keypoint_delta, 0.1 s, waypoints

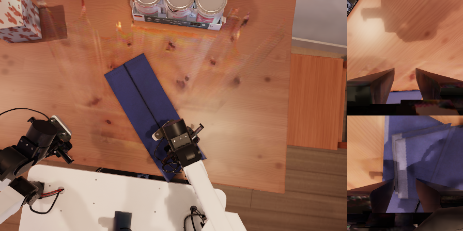R 33 939 -27, -3 99 15, -74 8 -67, 32. L -335 882 -1, 13 94 31, -62 -17 76, 33. Camera 976, 1 100 6, 100 -1 0

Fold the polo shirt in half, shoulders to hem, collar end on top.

R500501499504499504498500498 L567507484498498504505500499
